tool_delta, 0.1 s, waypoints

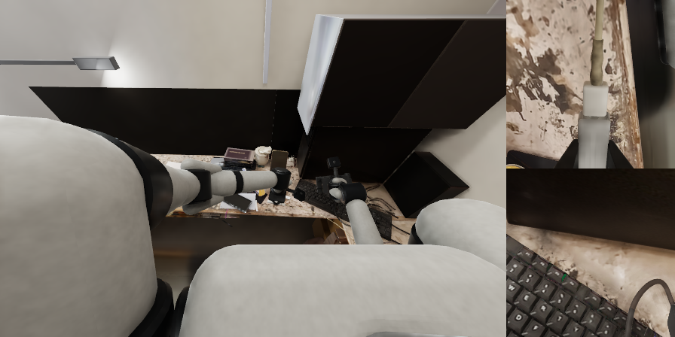R 346 561 466, 16 65 74, 98 -21 -2, 89. L 105 631 400, 0 100 1, -27 1 -96, 15. Base. Camera 693, 0 72 70, 100 0 0

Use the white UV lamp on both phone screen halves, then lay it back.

R501500501500500500500 L499498500502501501485 B500500500
